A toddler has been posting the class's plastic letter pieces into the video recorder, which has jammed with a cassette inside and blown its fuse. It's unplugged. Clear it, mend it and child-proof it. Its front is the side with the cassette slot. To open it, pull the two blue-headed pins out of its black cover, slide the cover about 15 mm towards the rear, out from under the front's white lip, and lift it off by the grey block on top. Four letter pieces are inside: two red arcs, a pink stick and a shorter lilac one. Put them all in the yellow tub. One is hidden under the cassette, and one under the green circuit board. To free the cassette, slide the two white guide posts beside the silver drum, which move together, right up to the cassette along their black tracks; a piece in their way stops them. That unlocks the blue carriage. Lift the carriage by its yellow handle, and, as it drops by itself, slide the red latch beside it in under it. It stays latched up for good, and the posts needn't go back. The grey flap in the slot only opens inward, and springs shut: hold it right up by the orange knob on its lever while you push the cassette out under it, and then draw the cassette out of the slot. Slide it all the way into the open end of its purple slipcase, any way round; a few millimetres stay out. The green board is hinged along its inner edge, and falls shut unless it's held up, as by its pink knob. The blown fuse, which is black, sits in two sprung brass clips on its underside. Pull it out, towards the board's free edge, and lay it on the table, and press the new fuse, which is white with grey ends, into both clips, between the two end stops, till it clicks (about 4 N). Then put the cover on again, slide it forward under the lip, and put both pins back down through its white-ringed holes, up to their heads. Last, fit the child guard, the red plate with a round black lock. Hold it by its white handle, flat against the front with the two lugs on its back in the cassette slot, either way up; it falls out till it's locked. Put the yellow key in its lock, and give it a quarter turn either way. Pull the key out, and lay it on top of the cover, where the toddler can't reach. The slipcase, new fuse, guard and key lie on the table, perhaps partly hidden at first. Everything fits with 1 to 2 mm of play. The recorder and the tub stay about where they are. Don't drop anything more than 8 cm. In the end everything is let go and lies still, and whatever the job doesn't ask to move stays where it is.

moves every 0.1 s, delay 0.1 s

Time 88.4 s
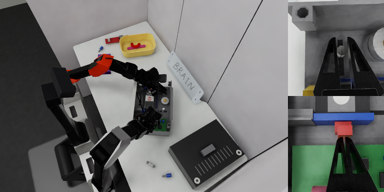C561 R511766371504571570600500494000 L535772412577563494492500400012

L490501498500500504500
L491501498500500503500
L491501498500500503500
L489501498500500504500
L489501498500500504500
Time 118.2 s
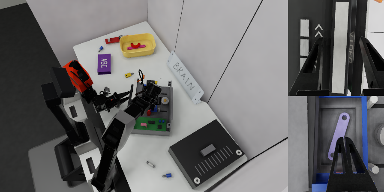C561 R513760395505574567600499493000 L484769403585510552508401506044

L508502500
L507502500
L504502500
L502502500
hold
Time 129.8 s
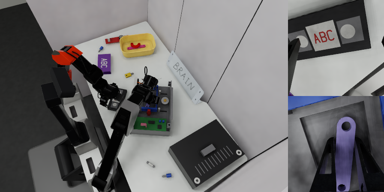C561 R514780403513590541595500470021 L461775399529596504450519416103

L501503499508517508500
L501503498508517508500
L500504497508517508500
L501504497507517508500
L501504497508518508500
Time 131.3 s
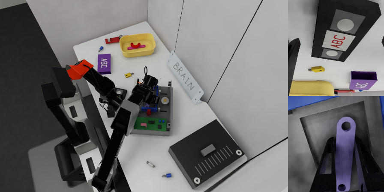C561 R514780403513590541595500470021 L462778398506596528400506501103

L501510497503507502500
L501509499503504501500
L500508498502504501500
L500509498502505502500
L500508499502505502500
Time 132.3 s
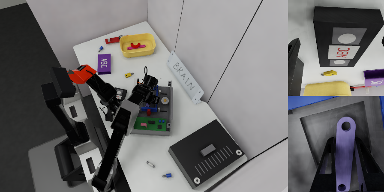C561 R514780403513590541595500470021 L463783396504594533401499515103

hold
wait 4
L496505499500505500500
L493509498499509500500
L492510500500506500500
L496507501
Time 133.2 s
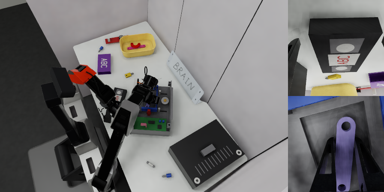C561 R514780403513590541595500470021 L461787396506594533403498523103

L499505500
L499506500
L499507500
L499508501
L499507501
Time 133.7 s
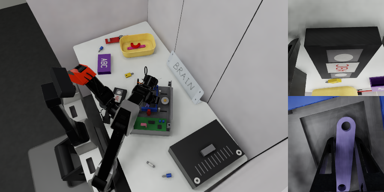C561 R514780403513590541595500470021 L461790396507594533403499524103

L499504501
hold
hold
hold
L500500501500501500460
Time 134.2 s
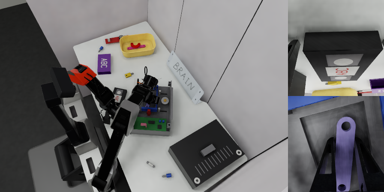C561 R514780403513590541595500470021 L461791396508594533403500524103

L500500501500501500460
L500499500500500500460
L500500500500500500460
L500500500499500500460
L500500500499500500460
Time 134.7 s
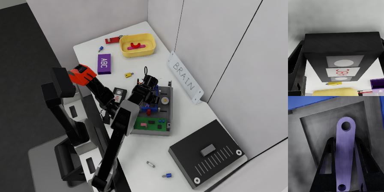C561 R514780403513590541595500470021 L461792396508594533403499524080

L500489500
L499479500
L493479511500495500490
L485485522500490499490
L477491529500487500490
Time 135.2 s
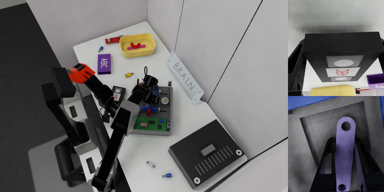C561 R514780403513590541595500470021 L458787397505594533402498521080

L475492529499487499490
L479492523498490498490
L480494522499490498490
L481497522500490497490
L483499520500491498490
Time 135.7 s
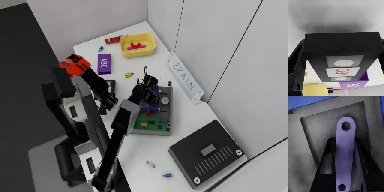C561 R514780403513590541595500470021 L448787409499594533400499501080

L487498515500494498490
L494500513499497498490
L497502512
L498503512500499500490
L499502510
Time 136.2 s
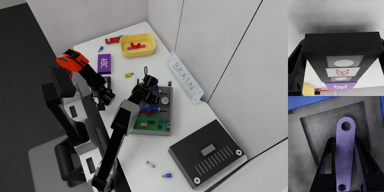C561 R514780403513590541595500470021 L443788416498594533400500494080

L500502509
L499502508
L499502508
L499502508501499499490
L500500506
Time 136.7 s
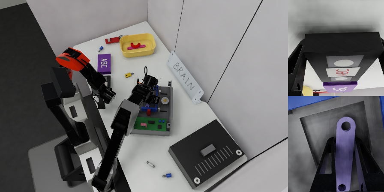C561 R514780403513590541595500470021 L442790419497594533400499494080

L500498504
L501498502
L501498502
L501498502
L501498502
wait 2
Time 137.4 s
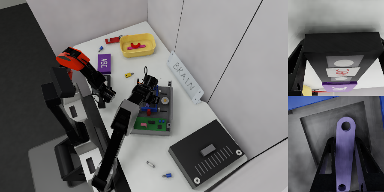C561 R514780403513590541595500470021 L442790420498594534400500493080

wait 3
L499501505
L499502510500500501490
L499501510
L500500508
L500500506
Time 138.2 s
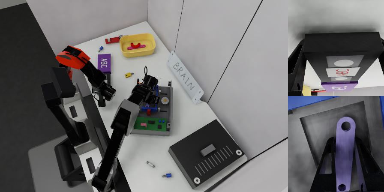C561 R514780403513590541595500470021 L442791423497594534400499493080

L500500506
L500500506
L500500506
L500500506
L500500507
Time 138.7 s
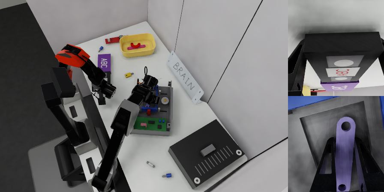C561 R514780403513590541595500470021 L442791426497594534400499493080

L500499508
L500499509
L500499506
L500499505
L500500506
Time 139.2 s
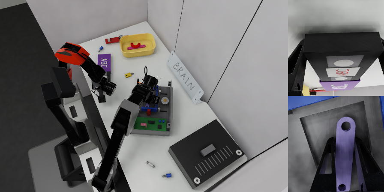C561 R514780403513590541595500470021 L441790430497594534400499493080

L500500508
L500500508
L500501508
L501501505
L501500502
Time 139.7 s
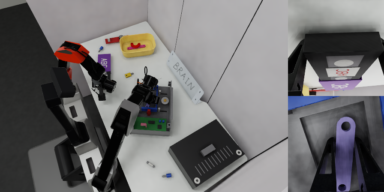C561 R514780403513590541595500470021 L441791433497594534400499493080

hold
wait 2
R500488500
R500475500501500500490
R500467503503500499490
R500467503503500498490
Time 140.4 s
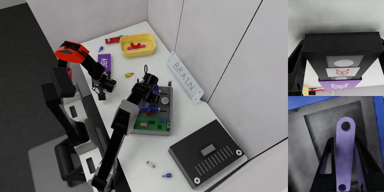C561 R514775402513590541595500470021 L441791434497594534400499493080

R493467503504498497490 L500500502
R485469503506495497490 L499500504
R479468502506494497490 L499500506
R475466498506494496490 L499500506
R470468495506493496490 L499500506
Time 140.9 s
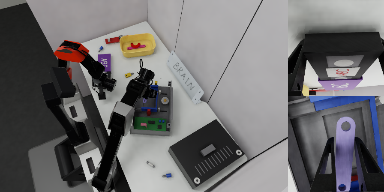C561 R509761403515587548597498475021 L441791435497594534400499493080

R467472491505492497490 L499500506
R479479493504495498490 L500500504
R477486490502494498490 L499500506
R471493486501492498490 L499500509
R463496483500491499490 L499500511
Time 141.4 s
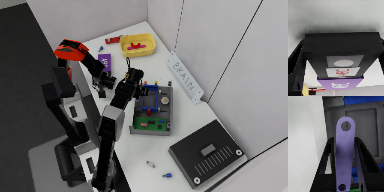C561 R497752400512583554599495485021 L441791438497594534400499493080

R476493488501494499490 L499500507
R478498487500494499490 L499500507
R474507484499492500490 L499500508
R468513480497490501490 L499500510
R478506486499494501490 L499500507
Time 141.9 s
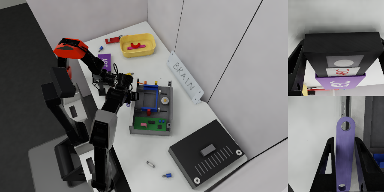C561 R484755392506585552600494497021 L441791442497594534400499493080

R481509487499494501490 L498500507
R478516485498492501490 L499500509
R473522481496491501490 L499500510
R481514487498494501490 L499500507
R483515487498494501490 L498500507
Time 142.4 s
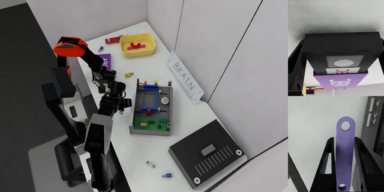C561 R473762385499587549599496509021 L440791446496594534400499493080

R482521485498493501490 L499500509
R479528481497491502490 L499500510
R486519487498494502490 L499501507
R488520488498495501490 L499500507
R487525489499494501490 L498500509
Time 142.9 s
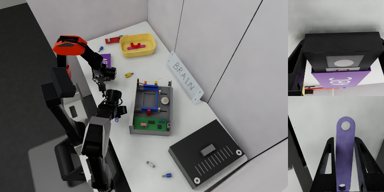C561 R466772379491589545598499520021 L440791450497594534400499493080

R486530485498494502490 L498501509
R490523488498496502490 L499500507
R494519494 L499500506
R497518498 L499501505
R498518498 L499501505
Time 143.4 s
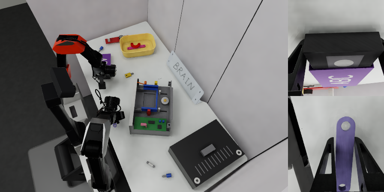C561 R462782375487589544597501526021 L439791453496594534400499493080

R498517498 L499501504
R498513499 L499501503
R498511499 L499500503
R498510499 L499500503
R498510499 L499501502
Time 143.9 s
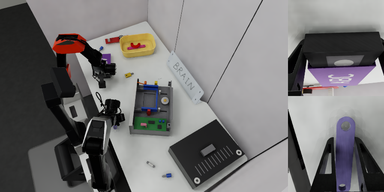C561 R461788374487589543597502526021 L439791455496594534400499493080

R498510499 L500501502
R499508499
R499505499
R499503500
hold
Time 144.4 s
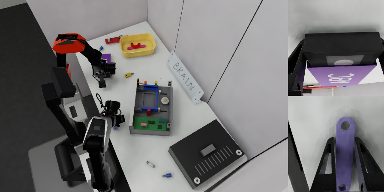C561 R461791374487589543597502526021 L439791456497594534400499493080

hold
hold
hold
hold
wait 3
R500500499500499500514 L499500500500500500517
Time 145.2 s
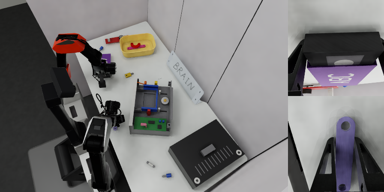C561 R461792374487589543596502526021 L439791456497594534400499493080

R500500499500499500509 L499500500500500500517
R500500500500500500507 L500500500500500500514
hold
hold
hold
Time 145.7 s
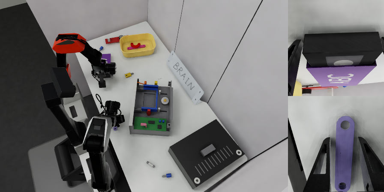C561 R461792374486589543596502527030 L439791456497594534400499493096

hold
R501484500
R501469500500501500500
R501469503
R504467502503508504500
R507465497502516508500
R507473499503511505500
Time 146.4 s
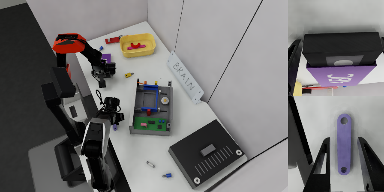C561 R461781373486590542598506520030 L439791456497594534400499493096

R508473499503510504500
R509472494501515507500
R513469493502518509500
R515468494503518509500
R517470492502518508500 L500499490498500500500
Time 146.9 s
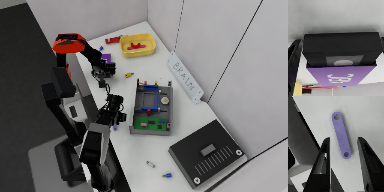C561 R465770371486587547598517498030 L439791456497594534400499493096

R518472491501518508500 L501499480497500499500
R520473490501518508500 L502499478496501499500
R522474490500518508500 L501499481497502499500
R524476489500518508500 L493499488
R526478489500519508500 L486500492
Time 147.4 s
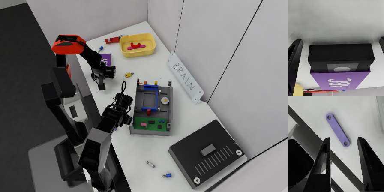C561 R473758367488585551589532467030 L439791449498595530400500493096

R528480488500519509500 L477500494
R530482488500519508500 L472500494
R533485488499519508500 L479499498
R534488488498519509500 L489498502
R537491488498519509500 L497499506
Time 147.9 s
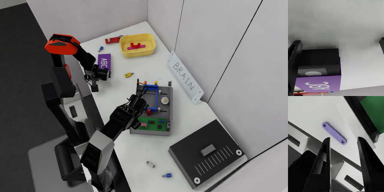C561 R488748361493584554566544439030 L429791447497595530400499493096

R538494488498518509500 L498499509
R525498492499512505500 L498499507
R525499492499512505500 L499500508
R530498490499515508500 L499500510
R525499492499512505500 L498500508
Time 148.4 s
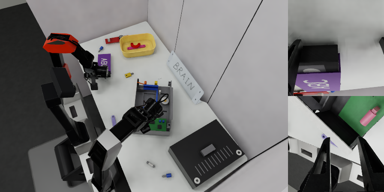C561 R502744356497584554543550425030 L429791450498596529400500494096

R525501492499512506500 L498499509
R527500490500515507500 L499499510
R524501492500512505500 L499500508
R519502493500510505500 L499500508
R518501494501511506500 L499500508
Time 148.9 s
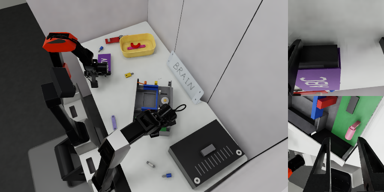C561 R513744352501584554523553418030 L428791454498596529400500494096

R520500493500512505500 L498500508
R513501495500508504500 L498500506
R510501496500506503500 L499499505
R509501495500506503500 L499499505
R509500496500506503500 L500499505
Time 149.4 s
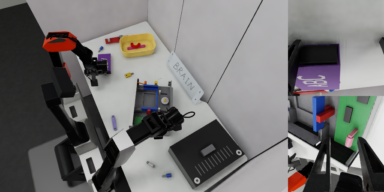C561 R520744350503584555506555416030 L428791457498596529400499494096

R508501496500506503500 L500500504
R508501497501505503500 L500500504
R508500496501505503500 L499500504
R508500496500505503500 L499500504
R505501498500503502500 L499500503
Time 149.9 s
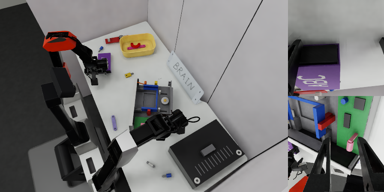C561 R524744349504583556497556417030 L428791458498596529400500494096

R502501499
hold
hold
hold
L501486495500499500460
L502472490499500500460
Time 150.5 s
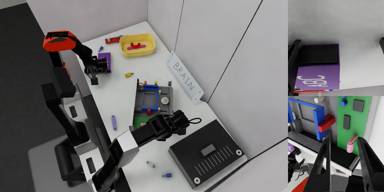C561 R525744349505583555495556417030 L427790459497596529400499493089

L516475481497503497461
L526484475495504495480
L521493478495504496493
L519498477495504498500
L521500472494504498500
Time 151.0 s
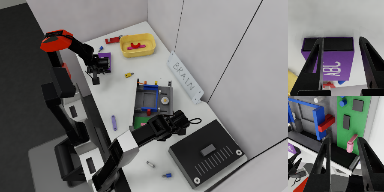C561 R525744348504583555494556417030 L434782452503597525400504496043

L526500468493505498500
L517501477495503499500
L515503476495502499500
L516503470493502499500
L520503465492503499500
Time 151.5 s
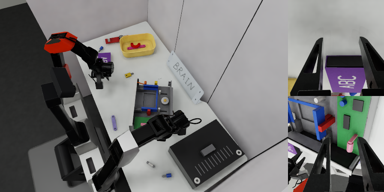C561 R525744348504583555494556417030 L443781439508599514400508499043

L514503476495503500500
L512504475495502500500
L513503468493500499500
L515503462493501499500
L510504474495502500500
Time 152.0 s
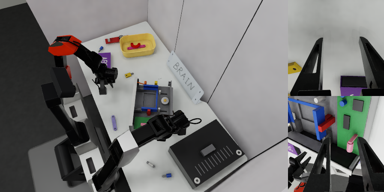C561 R525744348504583555494556417030 L450782427510599504401510499043

L508505473495501500500
L509504467493499500500
L511504459491500499500
L508504473494501500500
L505505473494500501500
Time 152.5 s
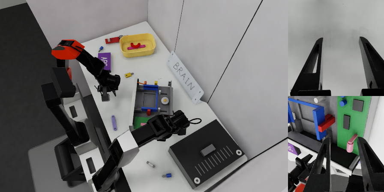C561 R525744348504583555494556417030 L456783411513599491401513497043

L506504466492498501500
L507504459491498501500
L504504472494499501500
L503505472494498501500
L503504465491495502500
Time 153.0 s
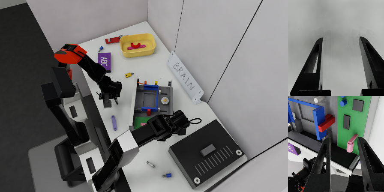C561 R525744348504583555494556417030 L459784397513597480401512491043

L504504458489495502500
L504503459488493503500
L503502460487491504500
L502502473491495502500
L503498479490495502500
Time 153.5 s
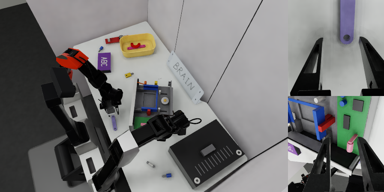C561 R525744348504583555494556417030 L461784380514592463403505476043

L504494480487491504500
L503495486492494502500
L501493491494503499500
L499489490492509498500
L498496492494507498500
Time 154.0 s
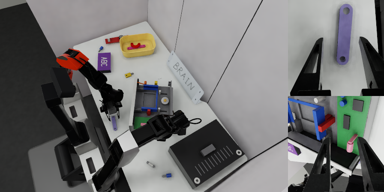C561 R525744348504583555494556417030 L462781373515586451405499469043

L499504496498503499500
L497508497500503500500
L497508496500503500500
L497509496
L497510496499503501500
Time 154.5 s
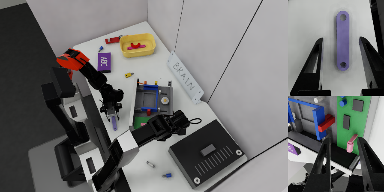C561 R525744348504583555494556417030 L462782371514583446403501477043

L496509496499503501500
L497506497
L498503498
L498501498
L498501498
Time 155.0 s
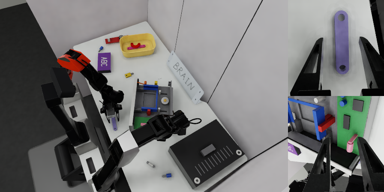C561 R525744348504583555494556417030 L462784371512583445402500478043

L498501498
L499501497
L499501498
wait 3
L500506499
L500511500
L499514501501499500500
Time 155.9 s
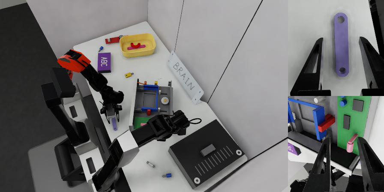C561 R525744348504583555494556417030 L462785370512582445402500479043

L498513501
L499510501
L500509501
L500509501
L500510502
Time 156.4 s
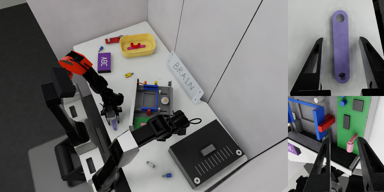C561 R525744348504583555494556417030 L461790369512582445402501479043

L500507502
L500504502
L501501501
hold
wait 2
L500501501500498501460
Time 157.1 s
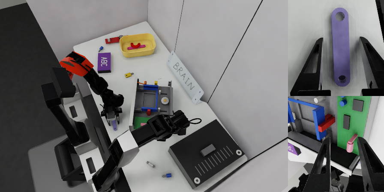C561 R525744348504583555494556417030 L461792370512583445402500479043

L500500501500499501460
L500500501500500500473
L500500500500500500480
L500498500500500500480
L500495500500500500480
L500496500
